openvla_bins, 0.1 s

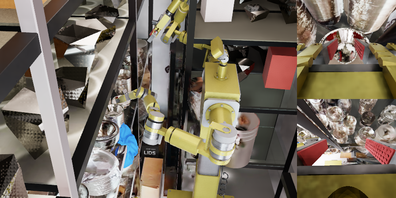R 7 -374 2078, -55 65 52, 14 -55 82, 83. L -170 6 2142, -36 12 93, 88 -29 38, 42. Camera 1263, 0 -83 -56

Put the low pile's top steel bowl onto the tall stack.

128 128 128 128 128 128 255 128 128 128 128 128 128 137
